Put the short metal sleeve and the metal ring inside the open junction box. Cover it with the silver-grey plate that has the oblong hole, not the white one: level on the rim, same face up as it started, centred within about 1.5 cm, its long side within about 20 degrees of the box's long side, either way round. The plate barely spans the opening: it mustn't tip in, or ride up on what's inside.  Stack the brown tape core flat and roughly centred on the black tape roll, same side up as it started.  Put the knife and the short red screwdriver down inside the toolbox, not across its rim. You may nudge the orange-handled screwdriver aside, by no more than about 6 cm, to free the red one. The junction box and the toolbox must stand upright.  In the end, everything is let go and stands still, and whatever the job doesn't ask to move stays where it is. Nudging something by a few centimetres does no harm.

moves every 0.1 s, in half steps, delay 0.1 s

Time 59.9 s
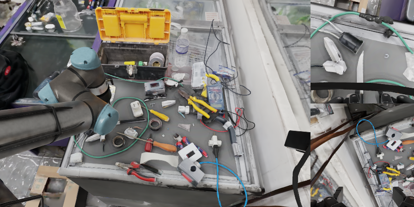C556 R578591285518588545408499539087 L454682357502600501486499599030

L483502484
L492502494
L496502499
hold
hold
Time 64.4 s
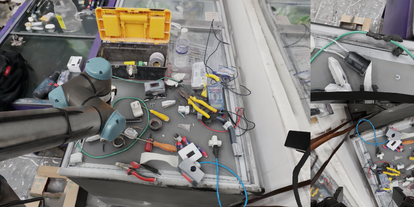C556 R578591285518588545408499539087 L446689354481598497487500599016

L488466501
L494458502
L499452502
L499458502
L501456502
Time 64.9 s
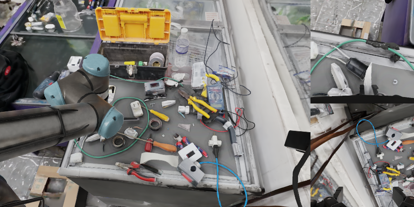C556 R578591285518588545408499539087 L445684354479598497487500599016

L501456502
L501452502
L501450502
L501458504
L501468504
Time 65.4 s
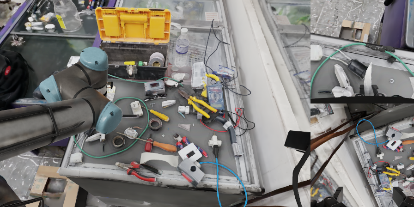C556 R578591285518588545408499539087 L445678354479598497487500599016

L501478504
L501486502
L501492502
L501494502
L501496502
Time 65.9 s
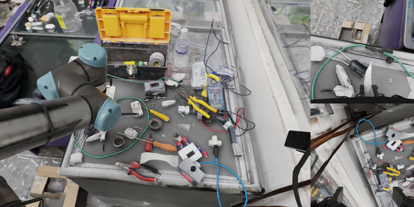C556 R578591285518588545408499539087 L445676354479598497487500599016

hold
hold
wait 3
L504498507
L512488528499502498490
L528476561497506497490
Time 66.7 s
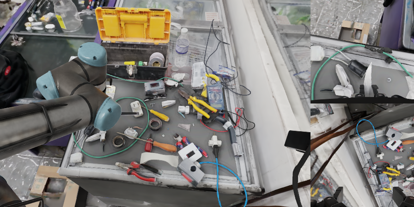C556 R578591285518588545408499539087 L445675355480598498487500599016

L541464598496510495490
L554450636496514493490
L563440671497518490490
L563434702497520490490
L559432724499522488490
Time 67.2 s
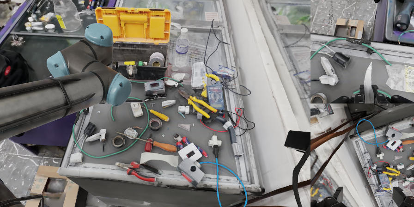C556 R578591285518588545408499539087 L452668373483599498494501600016

L551434737499524488490
L539440741499524488490
L525446736499524488490
L511456722501524489490
L499464702501522489490
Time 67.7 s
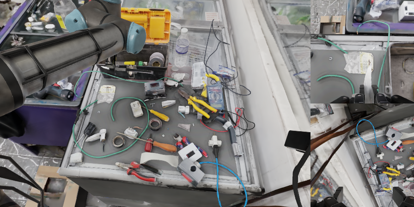C556 R578591285518588545408499539087 L459658409489599499506501600016

L490474674502520491490
L487482641502516493490
L488490601501512496490
L490496565499508498490
L494500537
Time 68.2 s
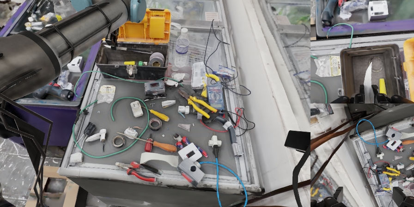C556 R578591285518588545408499539087 L458654431493600501515500599016

L497504518
L498504509
L501506502
L500504500
L502504499
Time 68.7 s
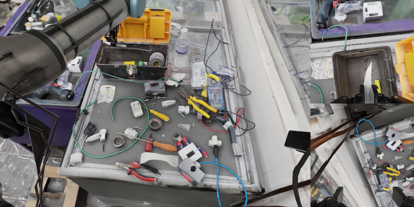C556 R578591285518588545408499539087 L457654434493600501516500599016

hold
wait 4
L499512498
L501524498
L501534498
L501542498
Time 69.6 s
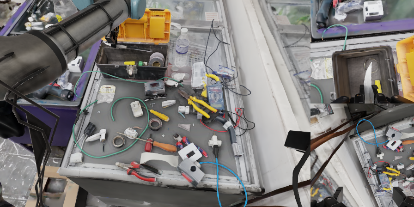C556 R578591285518588545408499539087 L457656433493600501516500599016

L501548498500498500490
L499550498
L499552498
L499550498
L501546498
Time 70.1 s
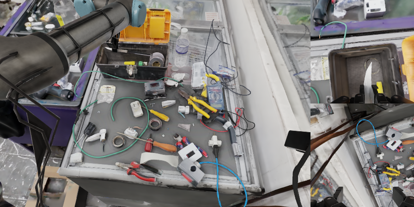C556 R578591285518588545408499539087 L457663433493600501515500599016

L501542498
L501538498
L500536500
L500540500
L500544500
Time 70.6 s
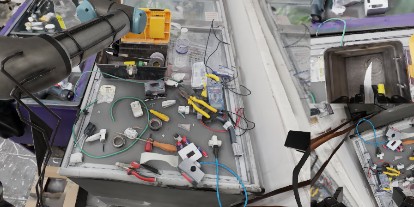C556 R578591285518588545408499539087 L458669433493600501515500599016

L500548500
L500550500
L500552500
L500550500
L500550500
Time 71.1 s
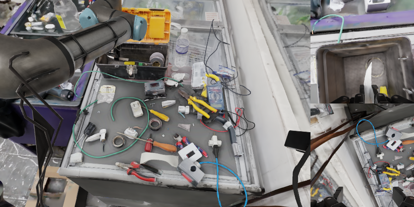C556 R578591285518588545408499539087 L458676433493600501515500599016

L500550500
L500552500
L499552498
L499552498
L499550498
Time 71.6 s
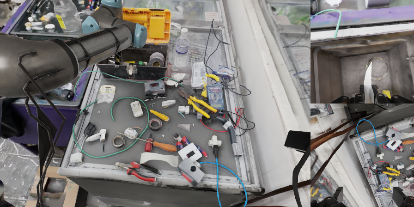C556 R578591285518588545408499539087 L458683433493600501515500599016

L500544500
L500540500
L500528500500500500514
L500518500500500500507
L500512500500500500507
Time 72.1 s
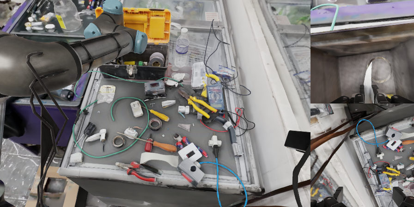C556 R578591285518588545408499539087 L458688433493600501515500599016

L500506500500500500507
L500504500
hold
hold
hold
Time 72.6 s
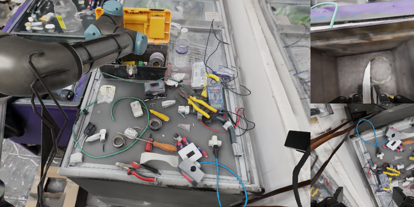C556 R578591285518588545408499539087 L458689433493600501515500599022

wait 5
L500488500
L500476500
L500464500
L501452502
L501444502
L501442502
L501450502
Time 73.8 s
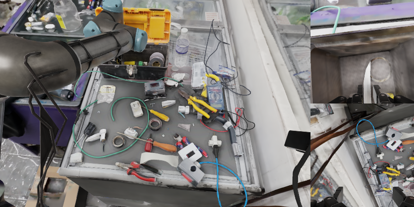C556 R578591285518588545408499539087 L457685432493600500515501599022

L501450502
L501450502
L501448502
L501446502
L501444502
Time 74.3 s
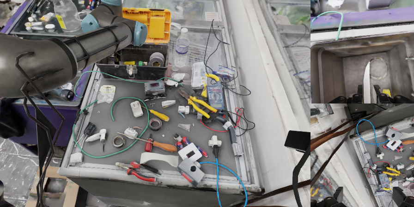C556 R578591285518588545408499539087 L457678432493600500515501599022

L501442504
L501450504
L501454496502500499538
L499456488502500499538
L498456480502500499538
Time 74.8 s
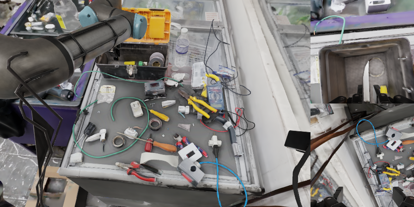C556 R578591285518588545408499539087 L458671432493600500515501599022

L498456473502500499538
L497456470500500500525
L498462473500500500511
L499470482
L499480490
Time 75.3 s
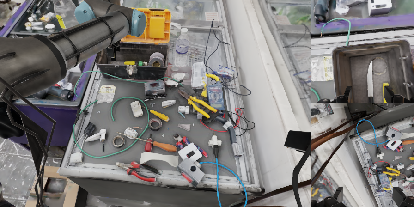C556 R578591285518588545408499539087 L457666429493600501515501599060

L500486494
L499490498
L499492498
L500494500
hold
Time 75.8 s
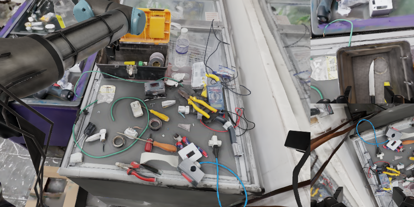C556 R578591285518588545408499539087 L457664428493600501515501599060

hold
hold
L501502498500498500500
L506502492502494499500
L511502482502490499500
L519502472501484498500
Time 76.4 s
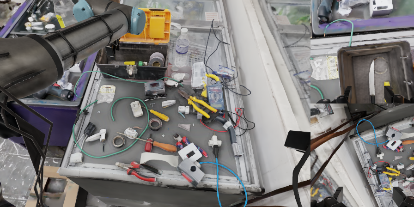C556 R578591285518588545408499539087 L458664427493600501514500599060

L525502457501476498500
L534504444501470498500
L540504430503462497500
L545506418503456497500
L547508405503450497500
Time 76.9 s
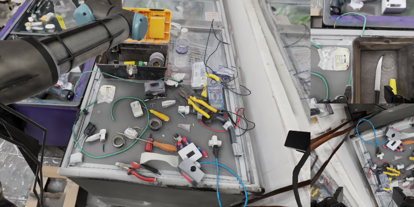C556 R578591285518588545408499539087 L462664419494600501499499600060

L548510394503446497500
L547512382503440497500
L544514373503438497500
L542516365503434497500
L538520358503430497500
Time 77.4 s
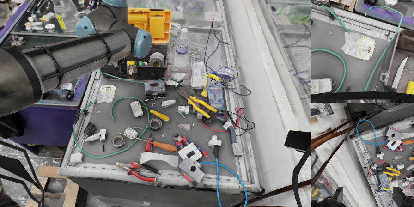C556 R578591285518588545408499539087 L469666402495600501469498595060

L532522351503428497500
L527526348503428495500
L519528344503426495500
L513532344503426495500
L505534344501426496500
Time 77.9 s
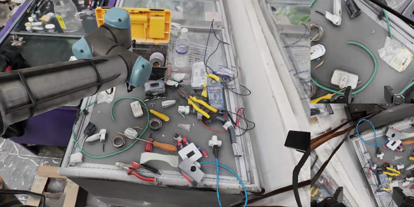C556 R578591285518588545408499539087 L474669380497600501436497577060

L499536348501428496500
L492538352501430496500
L486540358501432498500
L481540364499434498500
L477540371499438498500
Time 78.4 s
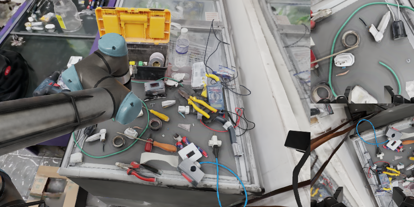C556 R578591285518588545408499539087 L473674358498600501413498549060

L476538382499442498500
L473536393499448498500
L474534405499452498500
L474532418499458498500
L478528431499464498500
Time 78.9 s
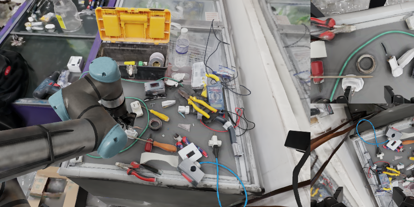C556 R578591285518588545408499539087 L469679341499600500403499522060

L482522445499472498500
L486516460499480498500
L491510476500488500500
L494506485500494500500
L498504492
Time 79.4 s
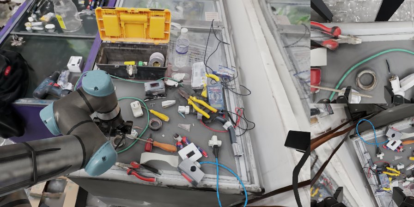C556 R578591285518588545408499539087 L467682334500600500401500510060

L499504496
hold
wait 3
L498514501
L498524501
L500536500
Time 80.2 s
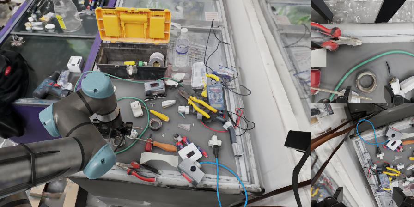C556 R578591285518588545408499539087 L467683334500600500401500510060

L500542500
L500546500
L500548500
L500550500
L500550500
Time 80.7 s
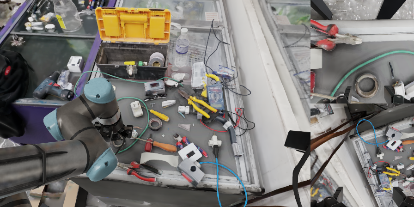C556 R578591285518588545408499539087 L467690334500600500401500510060

L500540500
L500534500
L500528500
L500520500
L500514500
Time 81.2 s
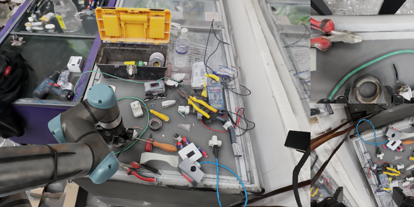C556 R578591285518588545408499539087 L467695334500600500401500510060

L500508500500500500460
L500504500500500500460
L500502500500500500460
hold
L500500500500500500460
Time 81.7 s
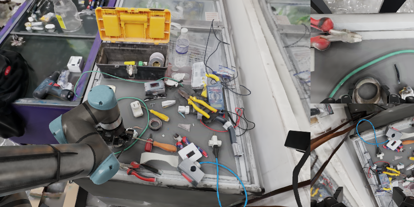C556 R578591285518588545408499539087 L467696334500600500401500510050

L500500500500500500460
L500500500500500500460
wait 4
L498490494
L497480488
L496476487
L496470487
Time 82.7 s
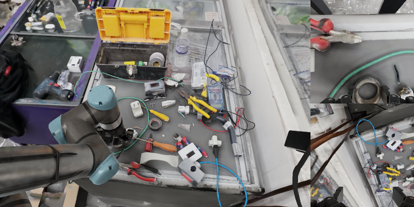C556 R578591285518588545408499539087 L467695333500600500401500510050

L497468488
L498464492
L498458494
L499454498
L502450499
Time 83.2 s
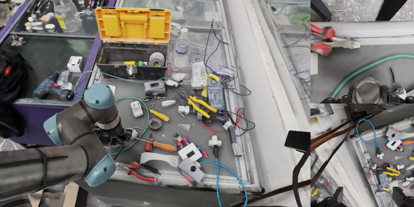C556 R578591285518588545408499539087 L466690332500600500401500510050

L502448501
L502446501
L502450501
L502462501
L502474501
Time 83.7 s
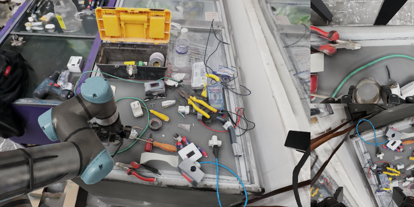C556 R578591285518588545408499539087 L466683332500600500401500510050

L502484501
L501490502
L501494502
hold
hold
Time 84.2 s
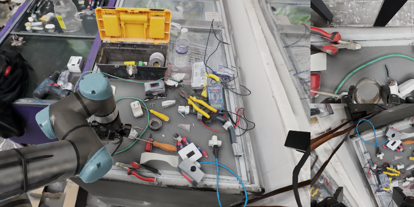C556 R578591285518588545408499539087 L466681332500600500401500510050

hold
L516500512
L559492539
L620488575500502500490
L678490609498504501490
L715498629498506501490
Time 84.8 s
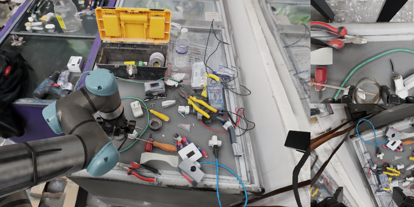C556 R578591285518588545408499539087 L475679338500600500401500511050

L676504603
L670514596
L633518571500504500490
L596516549
L561512530
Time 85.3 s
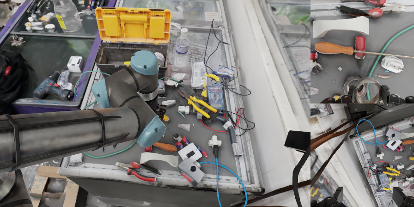C556 R578591285518588545408499539087 L501680353500600500401500513050

L534508515
L516506506
L507506502
L502504501
L500504500
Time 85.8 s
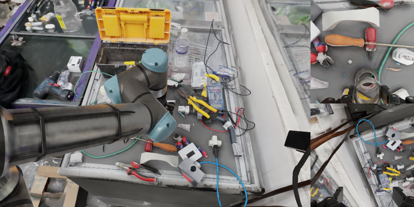C556 R578591285518588545408499539087 L505681355500600500401500514050

hold
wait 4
L498510499
L495522497500502500490
L495528497
L495534497
